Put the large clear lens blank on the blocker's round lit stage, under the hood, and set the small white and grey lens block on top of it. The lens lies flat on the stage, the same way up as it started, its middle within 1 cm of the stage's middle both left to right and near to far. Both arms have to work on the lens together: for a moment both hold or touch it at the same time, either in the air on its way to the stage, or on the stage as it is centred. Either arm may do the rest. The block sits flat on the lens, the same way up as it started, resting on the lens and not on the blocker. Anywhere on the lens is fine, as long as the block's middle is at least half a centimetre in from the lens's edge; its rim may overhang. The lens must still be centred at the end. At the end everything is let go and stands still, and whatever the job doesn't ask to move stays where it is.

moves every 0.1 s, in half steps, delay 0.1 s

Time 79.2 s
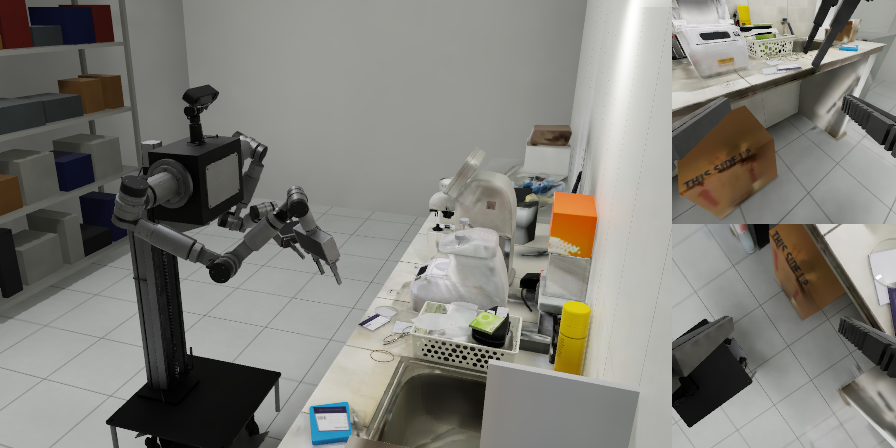C520 R496699672531593522558499419086e422674643 L483697714553525419416499445092e400710824 E500533

B519498500
B519497500
B519497500
B519497500
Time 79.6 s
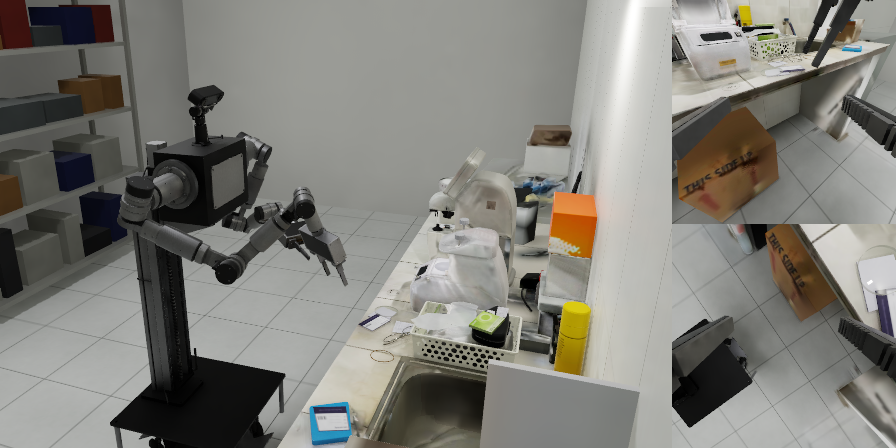C520 R500699670531593522558499419086e427674641 L487697712553525419416499445092e404710822 E500533

B519498500
B519498500
B519498500
B519497500
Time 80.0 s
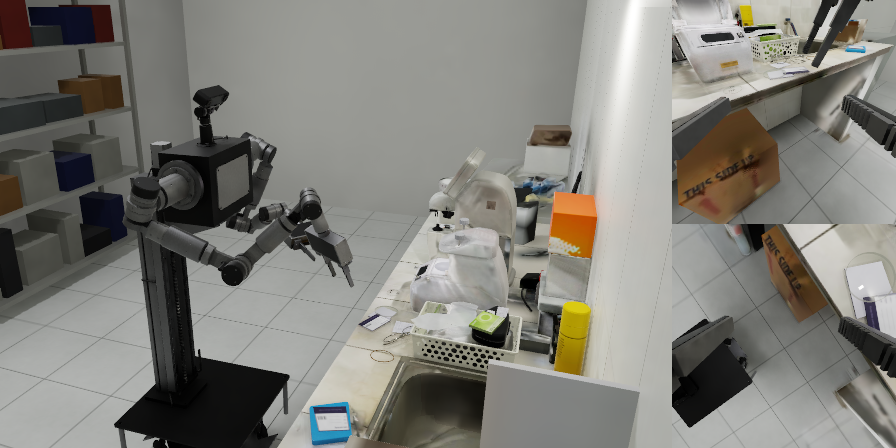C520 R505699667531593522558499419086e431674639 L492697709553525419416499445092e409710820 E500533

B519497500
B518497500
B518497500
B518498500
